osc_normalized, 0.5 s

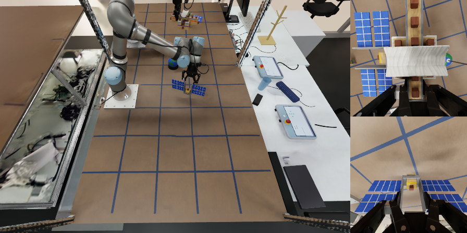R 535 -366 128, -17 -47 -87, 94 -34 0, 63. L 457 196 314, 3 -2 -100, -28 -96 1, 32. Camera 434 -1131 991, -1 49 -87, 100 -1 -1

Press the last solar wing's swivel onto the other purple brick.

[0.008, 0.084, 0.094, 0.086, -0.024, -0.010, 0.48, 0.002, 0.001, 0.001, 0.000, -0.001, 0.004, 1.00]
